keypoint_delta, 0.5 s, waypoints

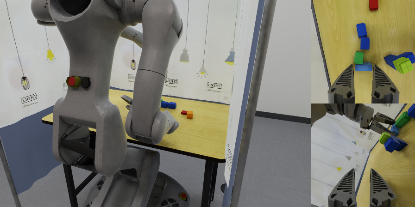R -162 436 1098, -59 -1 80, 31 92 24, 60. L -18 497 1295, 0 100 0, -50 0 -87, 77. Camera 529, 0 38 93, 100 0 0

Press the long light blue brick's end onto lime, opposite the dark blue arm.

R500500500499496499502504501 L500502499526501547474501456
